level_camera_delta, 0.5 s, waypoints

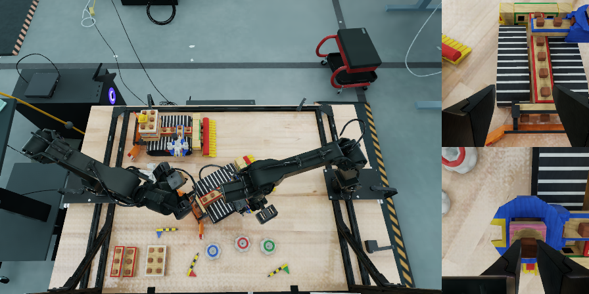R 107 872 222, 0 100 0, -51 0 86, 12. L -104 832 255, 61 71 37, 51 1 -86, 49. Camera 1016, 0 90 43, 100 0 0

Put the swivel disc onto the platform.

R500517500500500500488 L500500500500500500501
